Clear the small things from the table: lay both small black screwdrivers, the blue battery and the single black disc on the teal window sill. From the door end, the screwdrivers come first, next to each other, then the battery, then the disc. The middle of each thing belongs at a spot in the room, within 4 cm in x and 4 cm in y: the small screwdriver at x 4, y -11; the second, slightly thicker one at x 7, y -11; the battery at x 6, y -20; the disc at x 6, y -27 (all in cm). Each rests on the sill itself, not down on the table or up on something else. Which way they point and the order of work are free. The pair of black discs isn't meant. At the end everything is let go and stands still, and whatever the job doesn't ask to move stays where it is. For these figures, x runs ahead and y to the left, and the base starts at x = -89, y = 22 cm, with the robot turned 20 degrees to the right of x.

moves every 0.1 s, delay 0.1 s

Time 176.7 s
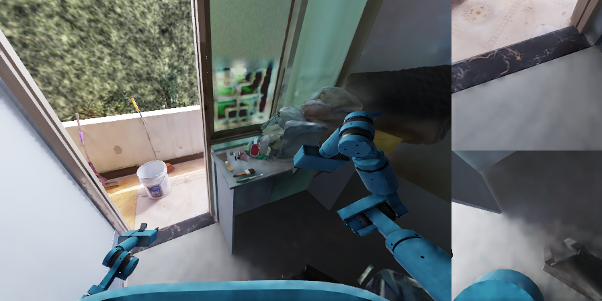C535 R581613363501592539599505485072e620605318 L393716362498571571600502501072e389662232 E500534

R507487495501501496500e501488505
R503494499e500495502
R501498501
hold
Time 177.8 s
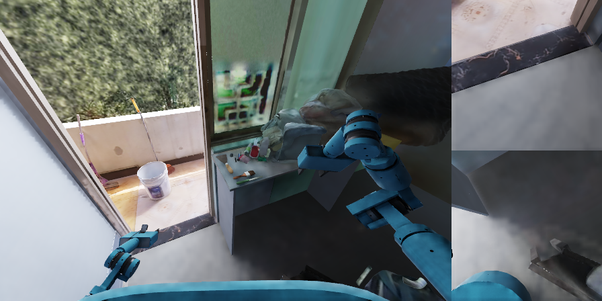C534 R585610365506591540599500485072e627597323 L394718365498571571600502502072e391660235 E500534

R500505499e525478491 L500503500
R500506498e525477491 L501505500
R501507498e525477490 L501505500
R501508499e523478490 L500506499
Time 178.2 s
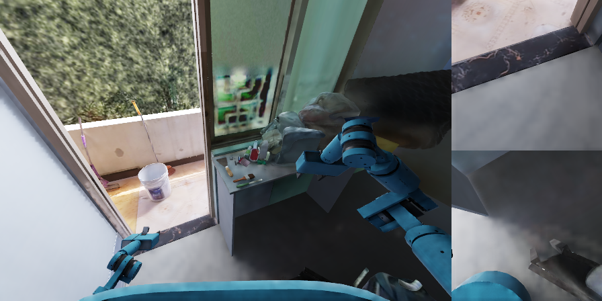C534 R583614366507591541599500484072e632593321 L392722366498571571600502501072e391659237 E500534

R500508498e521477491 L500506499
R500508498e520477491 L501507500
R501508499e519478491 L501506500
R501508499e517478491 L500506499
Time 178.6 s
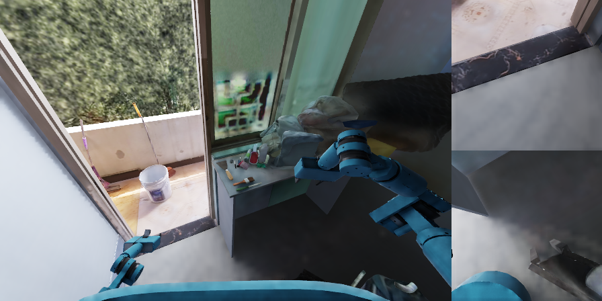C534 R583620363507591540599500484072e638591316 L392728364498571571600502501072e393658236 E500534

R500508498e516479492 L500507499
R500508498e515479493 L501507499
R500509499e514479493 L501508499
R500508499e512481493 L501507499
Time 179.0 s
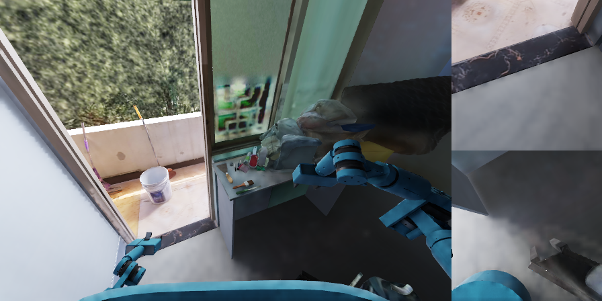C534 R586627360507591540599500484072e645590311 L394735361498571571600502501072e397658235 E500534

R501507499e509487495 L501506499
R500508499 L501507499
R499509500 L501508500
R500507500 L501507500
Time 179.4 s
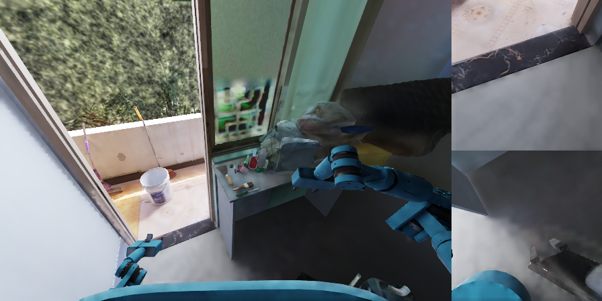C534 R583631365506591540599500485072e644590315 L391739365497571571600502502072e396659240 E500534

R500505499 L501505500
R500503500 L500502500
L500501500
hold
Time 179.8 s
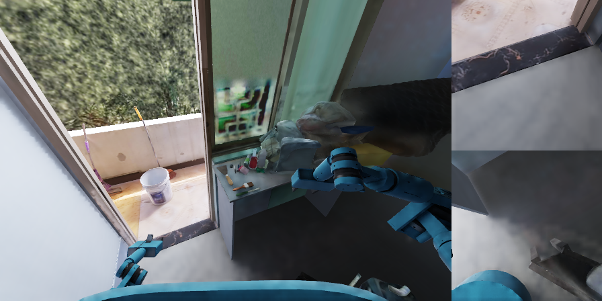C534 R583632365506591540599500485072e645590315 L392741365498571571600502502072e397659240 E500534

B505501503
B510502505
B514502507
B518503507
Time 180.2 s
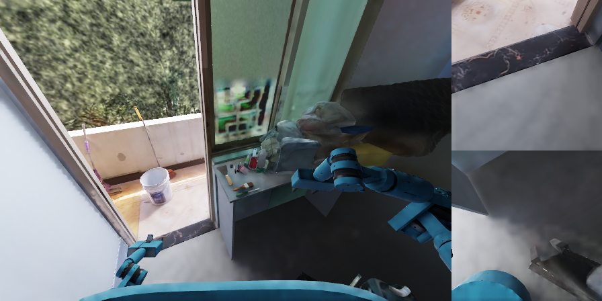C534 R583633366506591540599500485072e645590316 L391741365498571570600502502072e397659241 E500534

B519504508
B519504508
B519504508
B519504508
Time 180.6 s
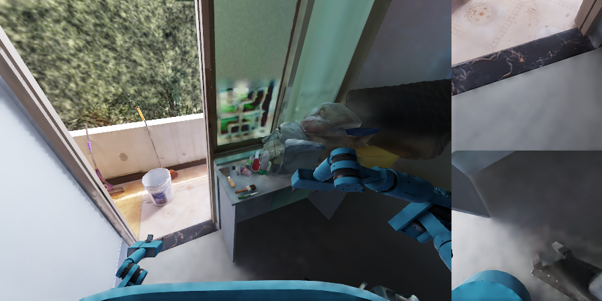C534 R582633366506591540599500485072e643590316 L390741366498571571600502501072e395659242 E500534

B518504509
B519504508
B519504509
B519504509
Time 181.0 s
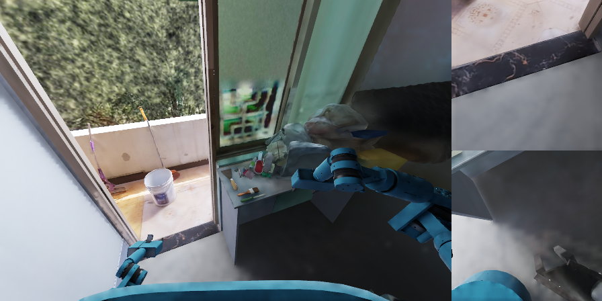C534 R586631366506591540599500486072e648588316 L395739364497571570600502503072e401657240 E500534

B519504509
B519505508
B518505508
B519505508
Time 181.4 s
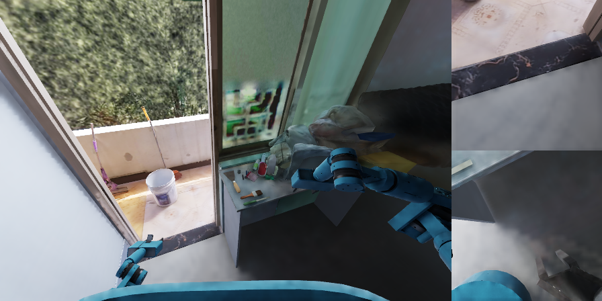C534 R585631367506591540599500486072e647588318 L393739365497571570600502503072e400657241 E500534

B519504508
B519504509
B519504509
B519504509
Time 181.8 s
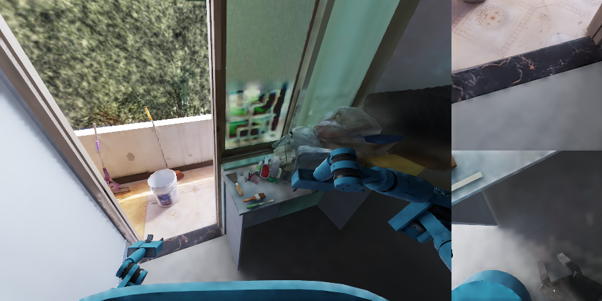C534 R585631368506591540599500486072e647588318 L394739366497571570600502503072e400657242 E500534

B519504509
B519504508
B519504508
B518504508
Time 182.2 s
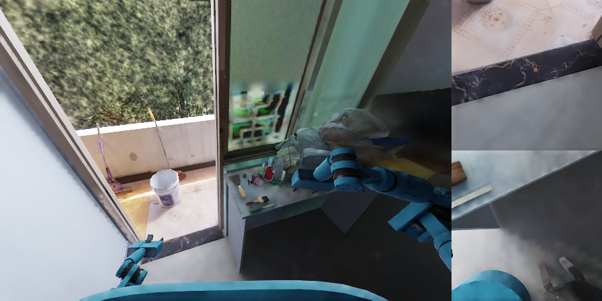C535 R583634362506591540599500485072e645591312 L391742362498571570600502502072e397660238 E500534

B518504508
B518504509
B519504509
B519504509
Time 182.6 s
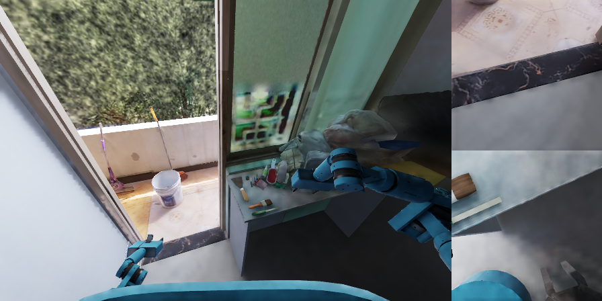C534 R585632364506591540599500485072e647589314 L394740364498571571600502502072e399658240 E500534

B519504509
B519504508
B519504508
B519504508
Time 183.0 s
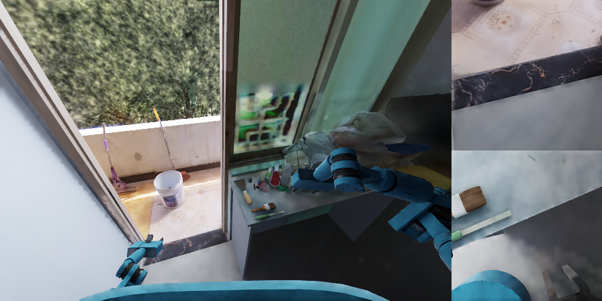C535 R584633365506591540599500485072e645590314 L392741365498571571600502501072e397659241 E500534

B519504508
B519504509
B519504509
B519504509
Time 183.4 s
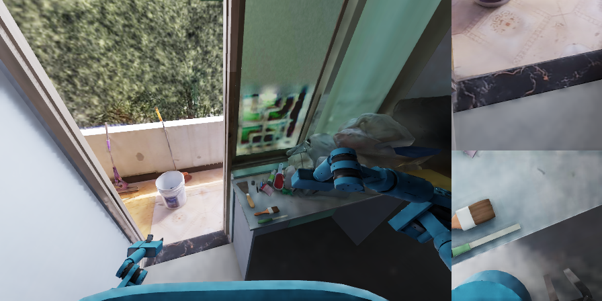C535 R585628364506591540599500485072e647584314 L394736363497571570600502502072e400654239 E500534

B519504509
B519504508
B519504508
B519504508
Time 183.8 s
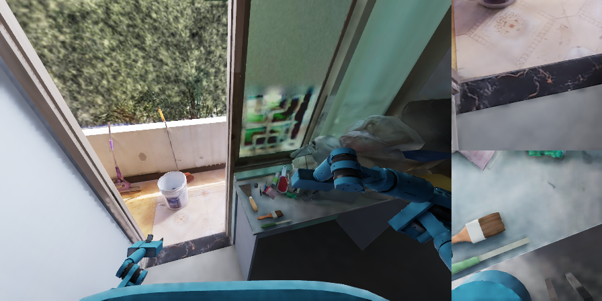C535 R584634366506591540599500485072e647591316 L393742365497571570600502502072e399660241 E500534

B519504509
B519504509
B519504509
B519504509
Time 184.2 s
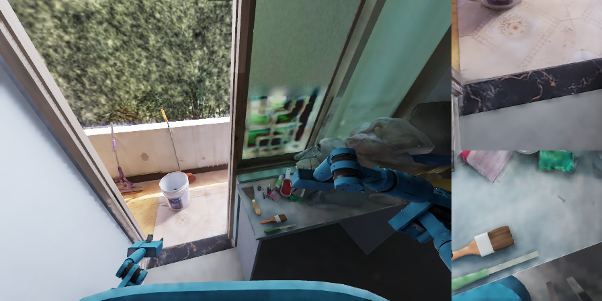C535 R580631368506591540599500485072e642588318 L389739368498571571600502502072e394657244 E500534

B519504508
B519504508
B519504508
B519504508
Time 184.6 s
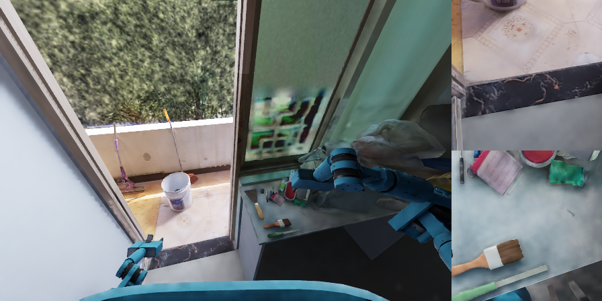C534 R581630365506591540599500485072e643587315 L390738366498571571600502501072e395656242 E500534

B518504509
B518504509
B518504509
B519504509
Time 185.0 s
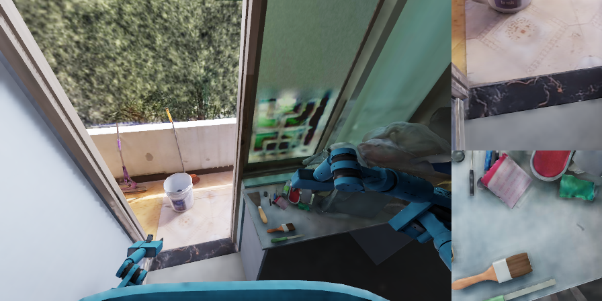C535 R585635363506591540599500485072e647592313 L394743363498571570600502502072e399661238 E500534

B519504508
B519504508
B519504508
B519504508
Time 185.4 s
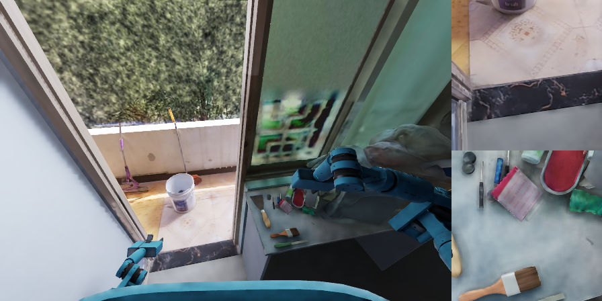C534 R583634369506591540599500485072e645591318 L392742369498571571600502502072e397660245 E500534

B519504509
B519504509
B519504509
B519504509
